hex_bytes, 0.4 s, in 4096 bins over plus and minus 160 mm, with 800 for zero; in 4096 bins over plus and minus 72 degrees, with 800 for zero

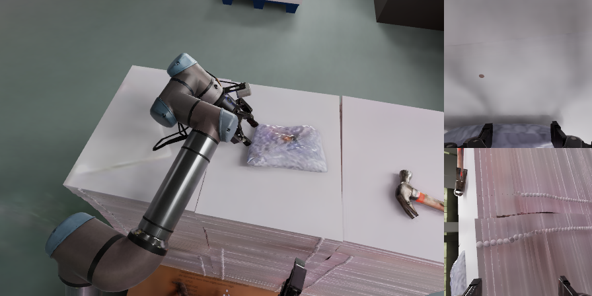R 181 758 140, 40 47 78, -22 88 -42, 88. L 99 717 537, 69 68 -24, 33 0 95, 72. Camera 768, 0 83 56, 100 0 0

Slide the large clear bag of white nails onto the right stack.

8008008008008008000007E677381A8087FE80631C
